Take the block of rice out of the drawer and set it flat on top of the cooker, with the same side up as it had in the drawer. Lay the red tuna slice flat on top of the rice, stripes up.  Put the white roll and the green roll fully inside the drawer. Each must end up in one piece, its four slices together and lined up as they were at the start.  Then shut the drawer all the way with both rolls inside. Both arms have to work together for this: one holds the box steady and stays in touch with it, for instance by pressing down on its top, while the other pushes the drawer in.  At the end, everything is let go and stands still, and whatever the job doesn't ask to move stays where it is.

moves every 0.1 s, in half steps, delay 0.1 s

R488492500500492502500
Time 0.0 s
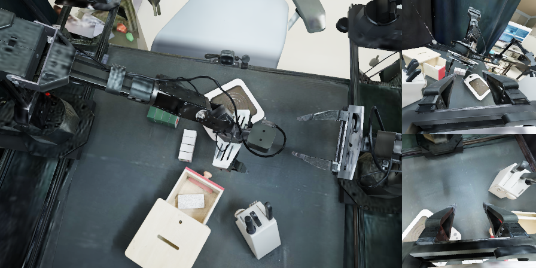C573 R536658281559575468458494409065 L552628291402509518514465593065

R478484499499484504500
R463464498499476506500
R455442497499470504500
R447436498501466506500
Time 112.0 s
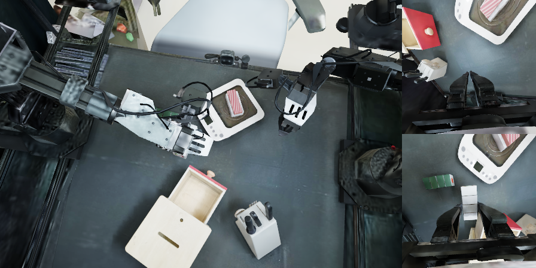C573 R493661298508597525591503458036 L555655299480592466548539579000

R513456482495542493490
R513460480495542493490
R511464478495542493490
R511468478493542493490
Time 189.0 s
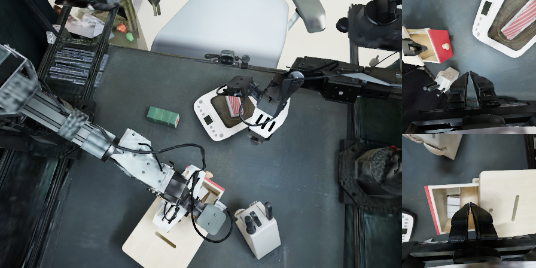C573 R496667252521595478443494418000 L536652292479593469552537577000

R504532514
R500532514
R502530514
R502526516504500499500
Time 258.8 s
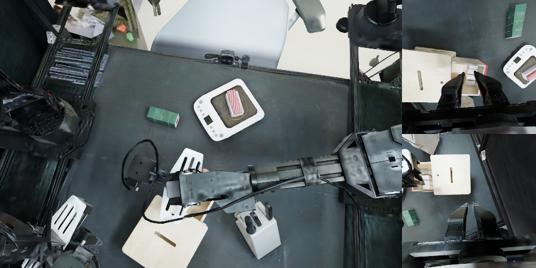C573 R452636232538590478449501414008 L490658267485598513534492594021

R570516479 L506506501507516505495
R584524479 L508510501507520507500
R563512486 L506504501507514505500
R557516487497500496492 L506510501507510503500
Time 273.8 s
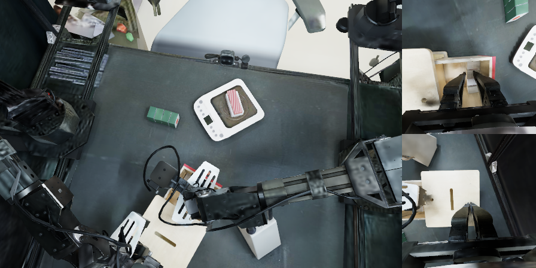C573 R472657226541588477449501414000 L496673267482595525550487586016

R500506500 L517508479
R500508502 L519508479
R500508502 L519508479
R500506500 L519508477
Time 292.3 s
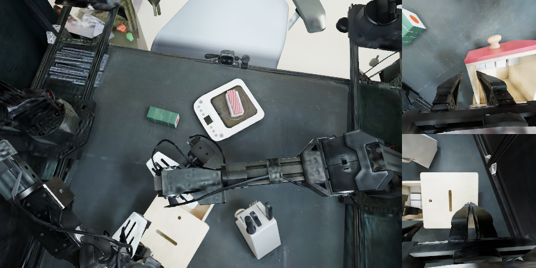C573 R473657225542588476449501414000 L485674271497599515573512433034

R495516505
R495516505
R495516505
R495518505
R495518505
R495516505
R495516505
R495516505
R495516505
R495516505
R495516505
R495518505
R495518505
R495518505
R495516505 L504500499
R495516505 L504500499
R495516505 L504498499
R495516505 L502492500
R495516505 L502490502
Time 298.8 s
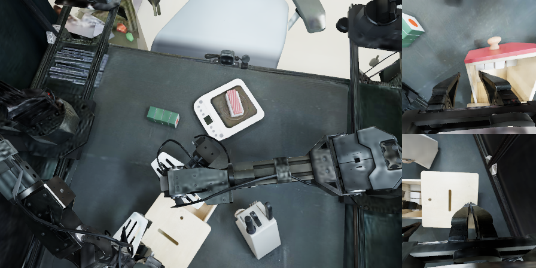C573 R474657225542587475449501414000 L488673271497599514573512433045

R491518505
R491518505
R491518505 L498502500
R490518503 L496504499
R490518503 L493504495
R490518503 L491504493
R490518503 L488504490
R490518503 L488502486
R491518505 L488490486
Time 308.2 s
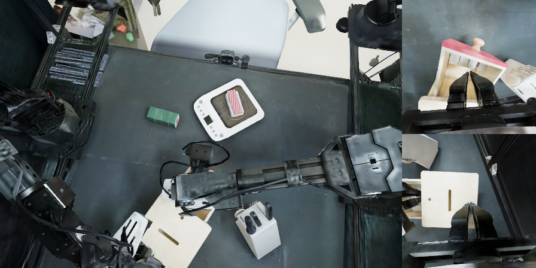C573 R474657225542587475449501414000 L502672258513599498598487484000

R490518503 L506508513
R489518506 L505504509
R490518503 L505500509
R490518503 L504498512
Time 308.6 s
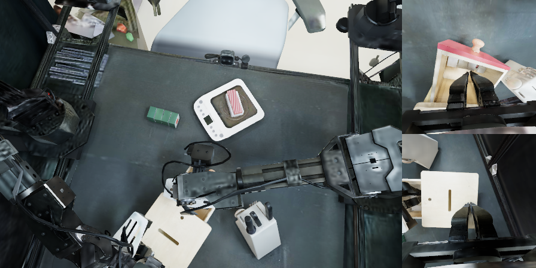C573 R474657225542587475449501414000 L503674259514599498598486483000

R490518503 L504494512
R490518503 L503494510
R490516503 L502494512
R490518503 L502494514
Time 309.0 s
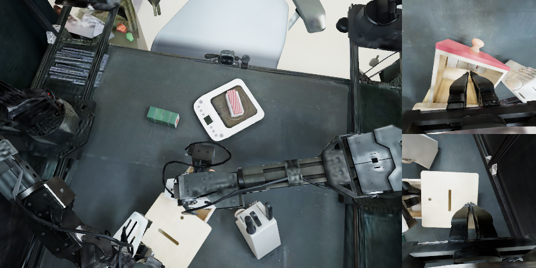C573 R474657225542587475449501414000 L503674258513599498598486484000

R490518503 L502492512
R490518503 L502492512
R490518503 L502496512
R490518503 L500496512
R490516503 L500496512
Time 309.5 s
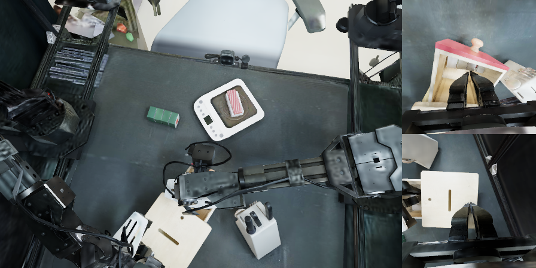C573 R474657225542587475449501414000 L504674258513599498598486484000

R490518503 L500498512
R490518503 L500500510
R490518503 L500500512
R491516505 L500500510
R490518503 L499502508
R490518503 L499502508
R490518503 L499502508
R490518503 L502502510
R490518503 L502502510
R490518503 L499502508
R489518506 L499500508
R489518506 L499502508
R490516503 L502502510
R490518503 L502502510
R490518503 L501502508
R490518503 L501500508
R490518503 L503502506
R490518503 L505502505
R490518503 L507504505
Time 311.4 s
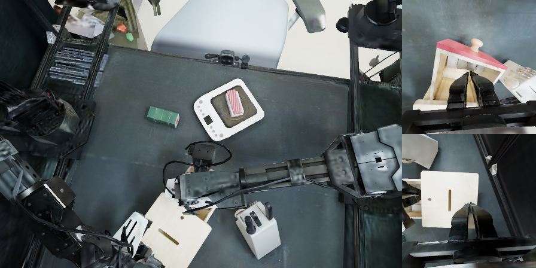C573 R474657225542587475449501414000 L504673258513599498598487485000

R490518503 L505504503
R490518503 L505506503
R490518503 L506508501
R490518503 L506508501
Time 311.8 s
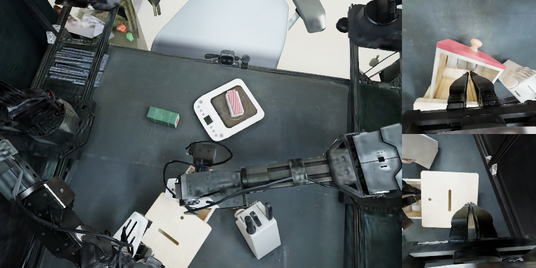C573 R474657225542587475449501414000 L504672258512599498598488485000

R491518505 L507510503
R490518503 L505510503
R490518503 L505510503
R490518503 L505510503
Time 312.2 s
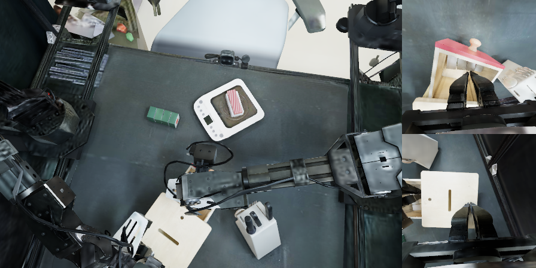C573 R474657225542587475449501414000 L504672258512599498598488485000

R490518503 L503508504
R489518506 L503508504
R490518503 L503508504
R490518503 L503508504
R490518503 L503508506
R490518503 L503508504
R490518503 L503508504
R490518503 L503508504
R490518503 L502508500
R490518503 L500508498
R490516503 L497508496
R490518503 L497510492
R490518503 L494508489
R490518503 L490506485
R490518503 L492498485
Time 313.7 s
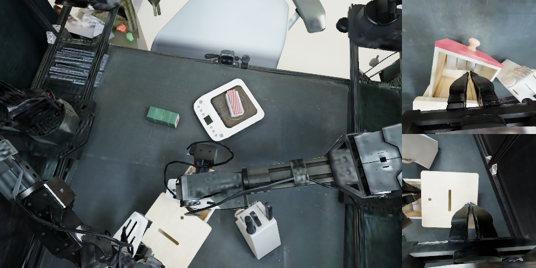C573 R474657225542587475449501414000 L504672258513599498598487484000

R490518503 L493490483
R490518503 L492484485500502500500
R491518505 L488476486501504504500
R490516503 L479458493503512508500
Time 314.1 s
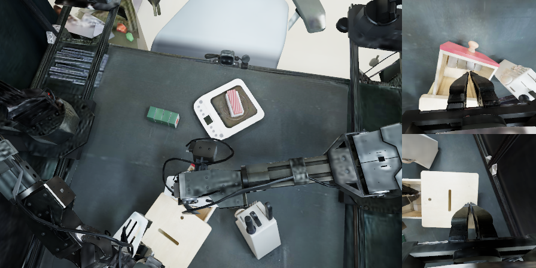C573 R474657225542587475449501414000 L504669260514599500597486482000

R490516503 L469438499508518513500
R490518503 L458432502511524519514
R490518503 L450436506512526523509
R490518503 L442454507512530523516
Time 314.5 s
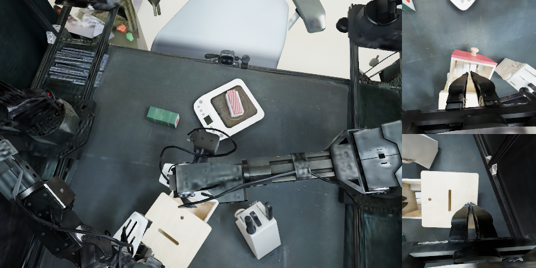C573 R474657225542587475449501414000 L500661266510599506594492468006

R490518503 L436468508513530522510
R490518503 L441488501511526521516
R490518503 L447506496509524517510
R490518503 L461526482504514512507
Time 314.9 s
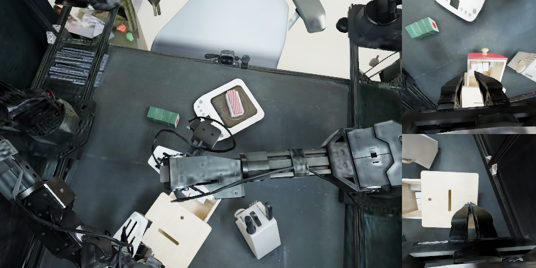C573 R474657225542587475449501414000 L492655273500599514586507449024

R490518503 L470544474501506508500
R490518503 L479554469
R490518503 L486558464
R490518503 L492554463
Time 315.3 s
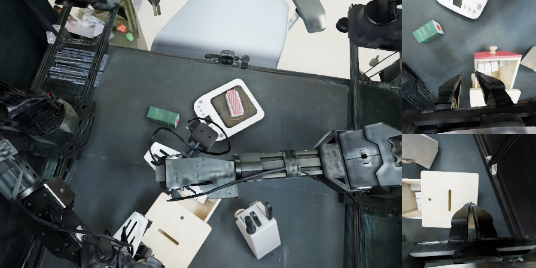C573 R474657225542587475449501414000 L488659275497598518581513443029

R490518503 L494542462496496499500
R490518503 L496542462498494498500
R490518503 L497550464497496496500
R490518503 L497554466497496496500
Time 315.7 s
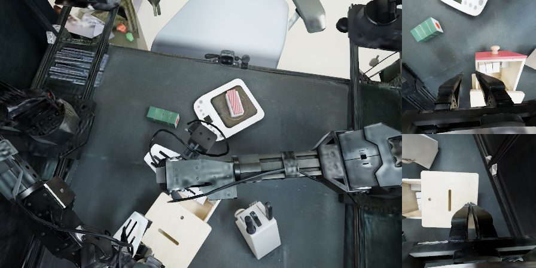C573 R474657225542587475449501414000 L487660275495598518581514444029

R490518503 L499560466497496496500
R490518503 L499564468497496494500
R490518503 L501570469497496492500
R490518503 L502568471497496492500
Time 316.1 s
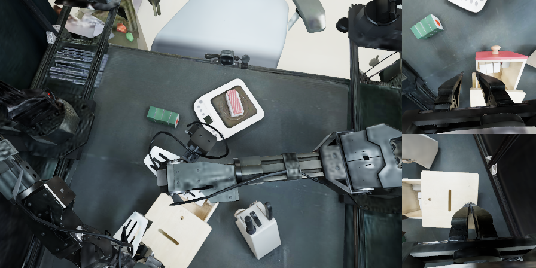C573 R474657225542587476449501414000 L486660273493598517582516444029

R490518503 L504566473497498492500
R490518503 L504566475497498490500
R490518503 L507568477497498490500
R490518503 L507568477497498490500
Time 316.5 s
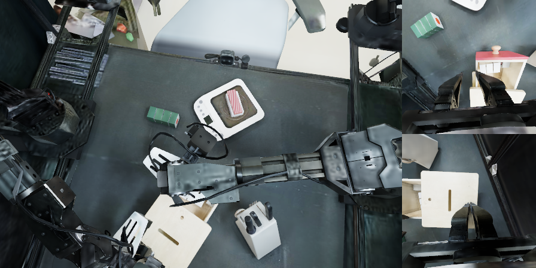C573 R474657225542587476449501414000 L486660273492598517582517445030

R490518503 L505566477497498490500
R490518503 L507568477497498490500
R490518503 L507568479498498490500
R490518503 L507568479498498490500
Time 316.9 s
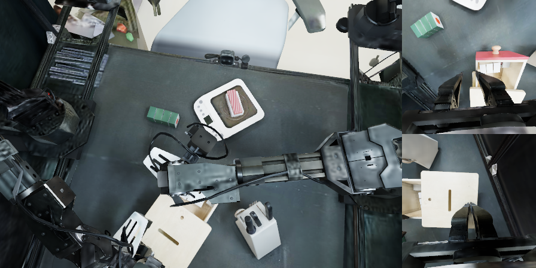C573 R474657225542587476449501414000 L486660273491598517582517445030

R489518506 L507566477497498490500
R490518503 L507566477496498488500
R490518503 L507568477496498488500
R490518503 L507568477496498488500
R490518503 L500500500500500500500
R490518503
R490518503 L499508496
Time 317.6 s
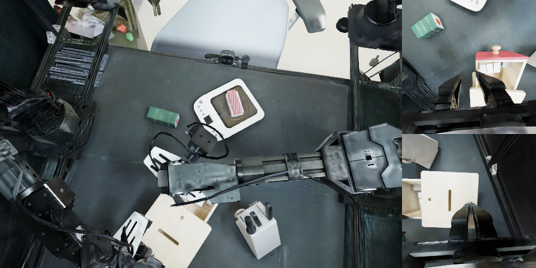C573 R474657225542587475449501414000 L486660274492598518581517444030

R491518505 L497510482
R489518506 L495508470
R490518503 L495506468
R490516503 L495504470
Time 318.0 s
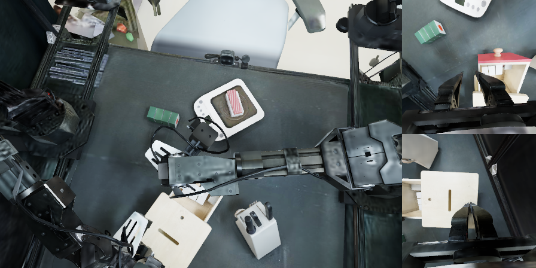C573 R474657225542587475449501414000 L487660277493598518581517443029

R490518503 L499506480
R490518503 L499506482
R490518503 L500504486
R490518503 L502504488
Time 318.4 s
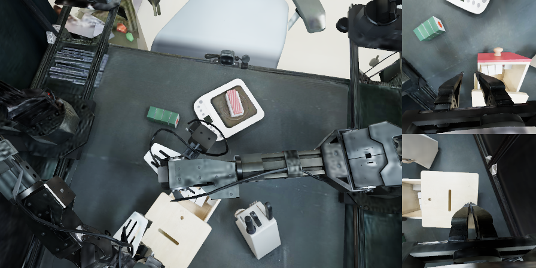C573 R474657225542587475449501414000 L486660275491598518581518444029

R490518503 L502506490
R490518503 L498492490
R490518503 L497480492
R490518503 L506470485497498496500
R490518503 L510462486498498498500
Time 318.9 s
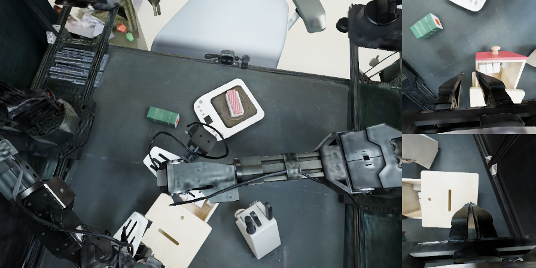C573 R474657225542587475449501414000 L487659272493598517582515445029

R490518503 L526470486493500497493
R490518503 L537474480491500495493
R490518503 L549474474489500496490
R490518503 L552476470489498494494
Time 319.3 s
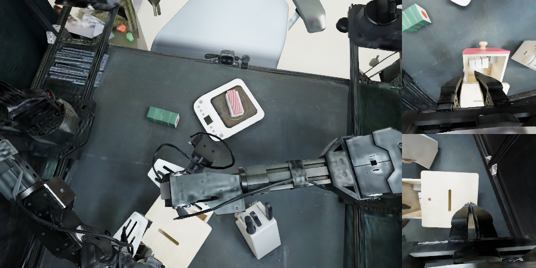C573 R474657225542587475449501414000 L492658264499599511584507447022

R490518503 L536494484491500497495
R490516503 L523512503
R490516503 L509522519499504504500
R490518503 L504526528501506506500
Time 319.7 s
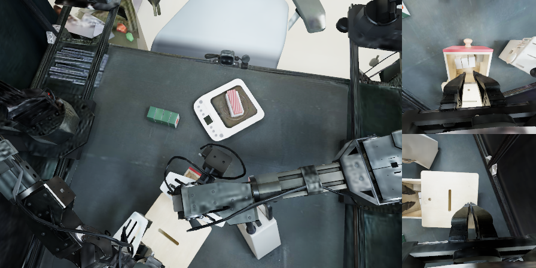C573 R474657225542587475449501414000 L499662257503600506586501449016

R490518503 L506508538501506506500
R488518504 L509494547503506506500
R490518503 L507482547503506506500
R490516503 L504480550503506506500
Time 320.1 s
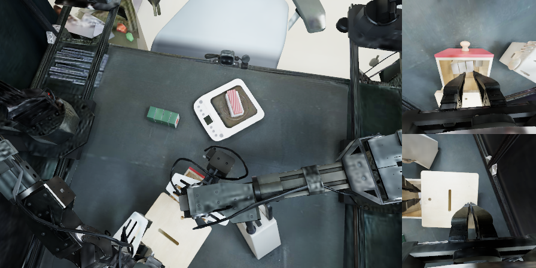C573 R474657225542587475449501414000 L502666258503600506586500449016

R490518503 L504482550501506506500
R490518503 L504480550501506506500
R490518503 L501480548501506506500
R490518503 L503480546503506504500
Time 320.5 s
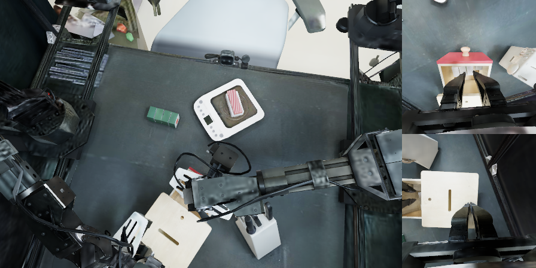C573 R474657225542587475449501414000 L503666261503600506586501449016

R490516503 L490484528497502509500
R490518503 L479488509494498511500
R491518505 L472490500490498514500
R490518503 L471494496490498512500
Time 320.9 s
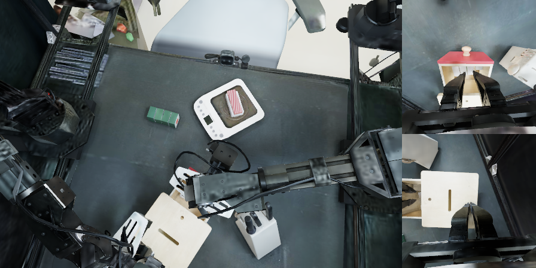C573 R474657225542587475449501414000 L502666260501600503587501451016

R490518503 L471500496488496514500
R490518503 L469506499488496514500
R490518503 L479506509491500509500
R489518506 L486510512493500507500
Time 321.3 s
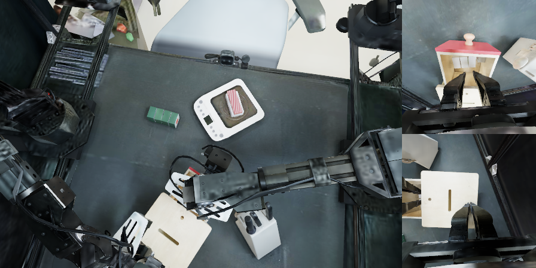C573 R474657225542587475449501414000 L498666255494600495589503454016

R491518505 L488514512495500505500
R490516503 L486512512495500507500
R490518503 L490510516497500505500
R490518503 L488510514495500505500
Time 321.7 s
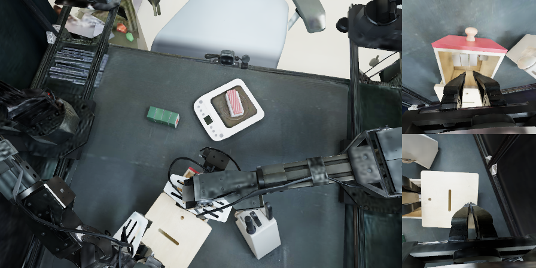C573 R474657225542587475449501414000 L497668254491599491590504456015

R490518503 L487512508495500505500
R490518503 L486512504493500507500
R490518503 L486510500493498507500
R491518505 L490508500497498505500
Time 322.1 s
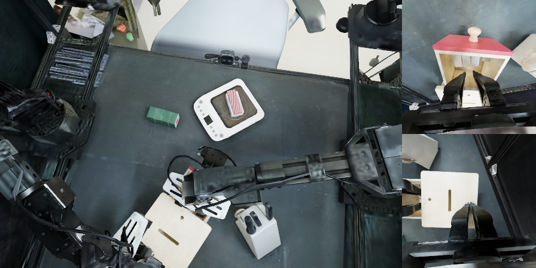C573 R474657225542587475449501414000 L496669254489599487590504456015

R490518503 L493506497
R489518506 L493506497
R491518505 L493504497
R491518505 L493504497
R491518505 L494504499
R491518505 L494504499
R491518505 L494504499
R490518503 L494504499
R490518503 L494504499
R491518505 L494504499
R491518505 L494504499
R491518505 L494504499
R491518505 L498498514504504499500
R491518505 L503490530510508497500
R491518505 L509482543517512491500
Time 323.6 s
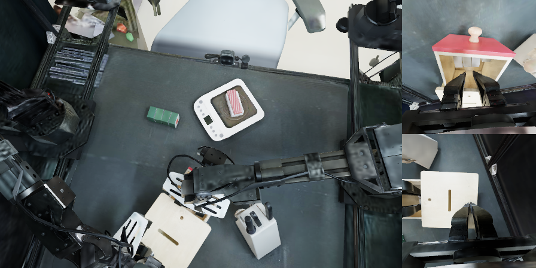C573 R474657225542587475449500414000 L496670254490599487590504456015

R491518505 L509472561523516490500
R491518505 L509468570525518490500
R491518505 L511466569527516490500
R491518505 L507472558521514495500
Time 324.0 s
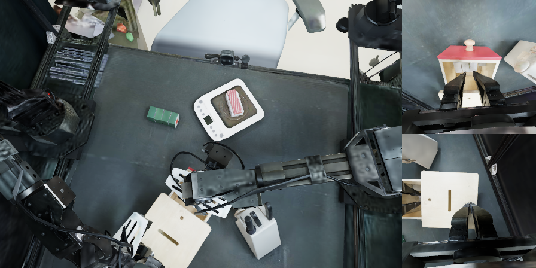C573 R474657225542587475449500414000 L499667260497600499587502451015

R491518505 L504478550516510498500
R490516503 L500484542508508501500
R491518505 L500484540505506503500
R491518505 L500486540503506504500
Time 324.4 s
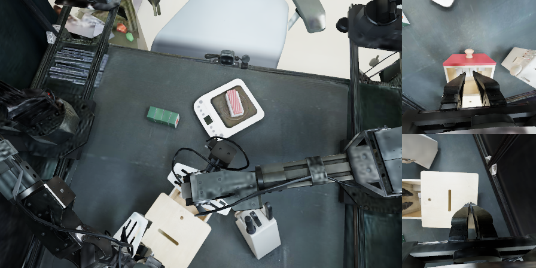C573 R474657225542587475449500414000 L502666263502600507586502448015

R491518505 L503484544503506504500
R491516505 L503480548503506506500
R491518505 L504480550503506506500
R490518503 L490482530497502509500
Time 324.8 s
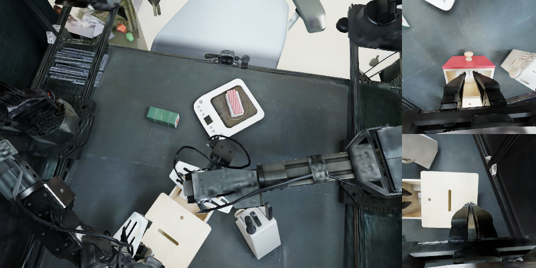C573 R474657225542587475449500414000 L503666265502600507586502448015

R493516505 L479486511494500511500
R491518505 L474492500490498512500
R491518505 L469494497490496514500
R491518505 L469500497488496514500
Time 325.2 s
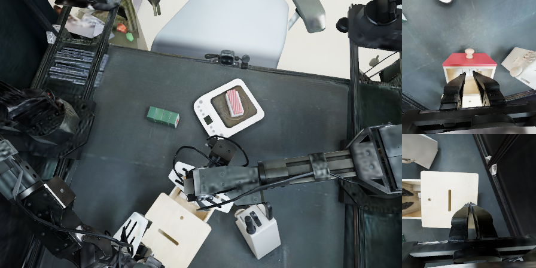C573 R474657225542587475449500414000 L501666262499600502587502450015

R491518505 L469506497488496514500
R493516505 L479506507493500509500
R491518505 L483510511495500507500
R491518505 L486512512493500507500
